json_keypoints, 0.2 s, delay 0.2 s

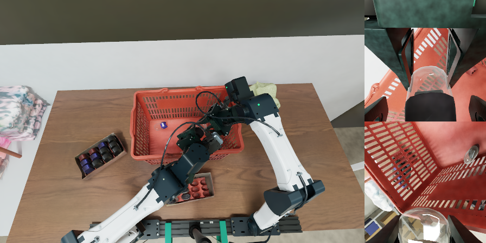R 342 -30 308, 10 67 -74, -53 -60 -60, 40. L 308 -12 320, 87 -32 -37, -49 -63 -60, 73. Camera 46 59 916, 46 -2 -89, -3 -100 0
{"right": {"points": [330.7, -109.6, 397.0, 358.1, -11.8, 326.4, 326.2, -47.9, 289.9]}, "left": {"points": [203.7, 27.1, 364.7, 285.0, -40.8, 291.7, 330.8, 17.1, 347.8]}}

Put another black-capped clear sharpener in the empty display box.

{"right": {"points": [331.0, -109.7, 397.0, 356.7, -13.3, 324.9, 327.5, -46.4, 291.4]}, "left": {"points": [207.1, 23.1, 363.5, 292.6, -38.2, 294.9, 329.5, 7.5, 340.0]}}
